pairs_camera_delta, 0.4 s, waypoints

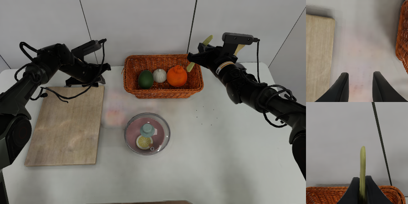R 160 -178 706, -29 -66 70, 93 -3 36, 4. L -195 -73 801, 31 23 92, 92 -32 -23, 21. Camera 750, 0 -55 -84

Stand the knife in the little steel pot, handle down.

R: position x=+112 y=-31 z=+57 rotation rx=-1.2 ry=+18.0 rz=-4.8 grip=-4 | L: position x=-62 y=-12 z=+45 rotation rx=+13.8 ry=+2.6 rz=+52.3 grip=-8
